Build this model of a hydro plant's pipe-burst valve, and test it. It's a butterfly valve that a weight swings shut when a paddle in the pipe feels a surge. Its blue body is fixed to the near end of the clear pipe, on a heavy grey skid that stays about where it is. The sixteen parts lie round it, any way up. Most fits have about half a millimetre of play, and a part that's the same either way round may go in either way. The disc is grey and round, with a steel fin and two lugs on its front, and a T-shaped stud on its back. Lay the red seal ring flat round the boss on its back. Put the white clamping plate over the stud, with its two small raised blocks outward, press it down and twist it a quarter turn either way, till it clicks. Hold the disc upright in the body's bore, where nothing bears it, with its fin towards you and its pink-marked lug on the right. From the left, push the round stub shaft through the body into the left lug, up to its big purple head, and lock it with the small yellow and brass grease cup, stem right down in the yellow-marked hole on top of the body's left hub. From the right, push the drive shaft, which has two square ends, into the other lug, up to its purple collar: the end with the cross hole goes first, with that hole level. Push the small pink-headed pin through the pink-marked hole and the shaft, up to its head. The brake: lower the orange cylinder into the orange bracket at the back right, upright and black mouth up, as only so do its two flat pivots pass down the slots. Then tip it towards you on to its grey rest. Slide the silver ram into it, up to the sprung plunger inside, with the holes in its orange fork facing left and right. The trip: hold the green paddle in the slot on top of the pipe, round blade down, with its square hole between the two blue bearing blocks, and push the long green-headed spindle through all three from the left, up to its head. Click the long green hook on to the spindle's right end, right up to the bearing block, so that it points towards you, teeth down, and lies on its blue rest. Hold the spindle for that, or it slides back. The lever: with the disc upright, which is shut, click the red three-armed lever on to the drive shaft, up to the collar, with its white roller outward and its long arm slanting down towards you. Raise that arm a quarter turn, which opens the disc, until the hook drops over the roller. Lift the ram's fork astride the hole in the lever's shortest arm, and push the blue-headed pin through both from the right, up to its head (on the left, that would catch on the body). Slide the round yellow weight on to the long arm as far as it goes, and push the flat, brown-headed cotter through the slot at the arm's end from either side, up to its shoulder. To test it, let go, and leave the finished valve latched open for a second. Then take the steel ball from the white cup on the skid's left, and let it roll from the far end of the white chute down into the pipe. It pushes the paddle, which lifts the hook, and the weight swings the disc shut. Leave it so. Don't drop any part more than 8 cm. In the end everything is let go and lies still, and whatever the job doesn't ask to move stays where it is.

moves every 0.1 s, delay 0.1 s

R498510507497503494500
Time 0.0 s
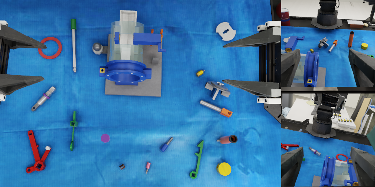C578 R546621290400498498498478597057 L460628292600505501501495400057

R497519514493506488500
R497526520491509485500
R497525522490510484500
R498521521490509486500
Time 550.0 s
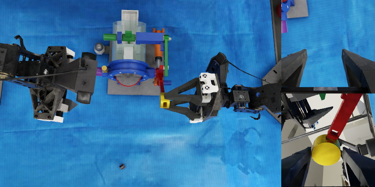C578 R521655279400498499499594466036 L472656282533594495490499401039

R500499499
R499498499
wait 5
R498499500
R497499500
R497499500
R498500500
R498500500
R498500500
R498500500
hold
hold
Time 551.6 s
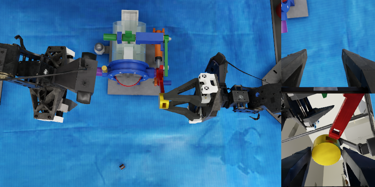C578 R520654278400498498499594466036 L472656282533594495490499401039

hold
R500502501
R500502501
R500502502
R501502502
R501502502
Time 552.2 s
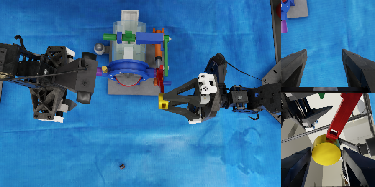C578 R520655278400498498499594466036 L472656282533594495490499401039

R501502504
R501502505
R501503505
R501503503
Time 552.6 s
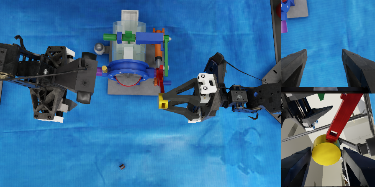C578 R520655279400498498499594466036 L472656282533594495490499401039

R501503503
R501503504
R501502504
R501502504
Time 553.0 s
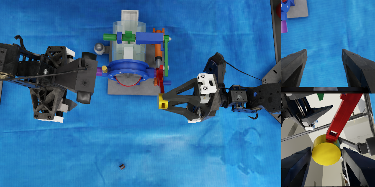C578 R520655278400497497498594466036 L472656282533594495490499401039

R501502504
R501502504
R501502503
R501502503
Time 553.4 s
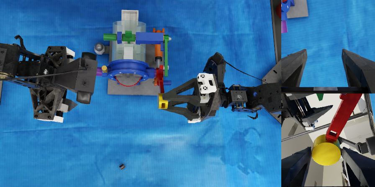C578 R520655279400497497498594466036 L472656282533594495490499401039

R501502503
R501502503
R501502502
R501502502
R501502502
R501502502
R500501502
R500501502
hold
R500501502
hold
hold
R500501502
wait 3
R500500502
R501500502
R500500503
R501500504
R500500505
R501502505
R501502506
R500503507
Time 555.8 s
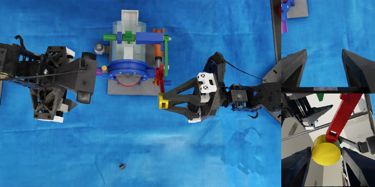C578 R520655279400497496498594466036 L472656282533594495490499401039

R500502506
R500503506
R500503507
R500503506
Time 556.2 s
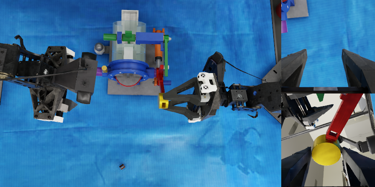C578 R520655279400497496498594466036 L472656282533594495490499401039

R500502507
R500503507
R500503507
R500503506
R500502507
R500503506
R500503507
R500503507
R500503506
R500502506
R500501507
R500500507
R500500506
R500499506
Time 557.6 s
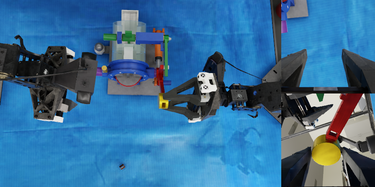C578 R520655279400497496499594466036 L472656282533594495490499401039

R500499507
R500498506
R501499507
R500499506
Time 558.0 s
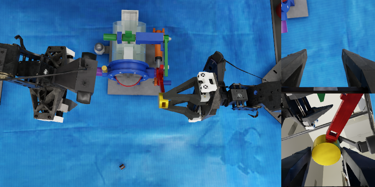C578 R520655279400497496499594466036 L472656282533594495490499401039

R500499506
R500499506
R500500506
R500499506
R500499506
R500499506
R500499506
R500499506
R500500506
R500499506
R500500506
R500500504
R500499502
R500499500
R500500498
R500499498
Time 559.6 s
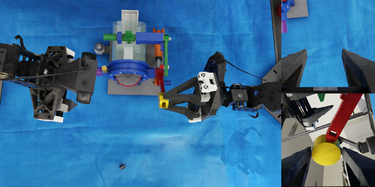C578 R520655279400498497499594465036 L472656282533594495490499401039

R500498498
R500498498
R500497498
R500498498
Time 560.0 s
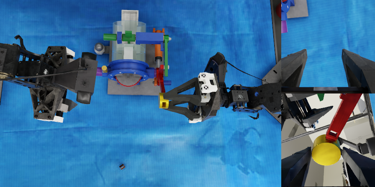C578 R520655279400498498499594465036 L472656282533594495490499401039

R500498498
R500498498
R500498498
R500498498
R500498498
R500498498
R500498498
R500498498
R500498498
R500498498
R500496497
R500493495
R500494495
R500495496
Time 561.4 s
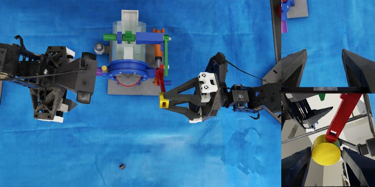C578 R520655279400499499499594465036 L472656282533594495490499401039

R500496496
R500497497
R500498498
R499498499
hold
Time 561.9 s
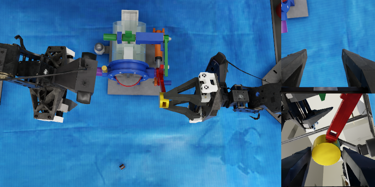C578 R520655279400499499499594465036 L472656282533594495490499401039

hold
hold
R500498499
hold
